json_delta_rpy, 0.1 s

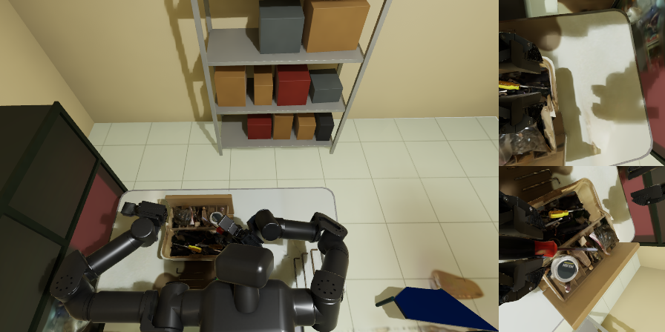R 344 125 207, 44 54 -72, 82 -57 6, 32. L 340 413 234, 2 21 -98, 99 -16 -1, 32. Camera -112 -24 1392, 57 2 -82, 0 -100 -2

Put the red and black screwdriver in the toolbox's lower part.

{"right": {"position": {"x": -5.6, "y": 10.5, "z": 0.6}, "rotation": {"roll": -0.4, "pitch": -0.4, "yaw": 4.1}, "grip": 0.00}}
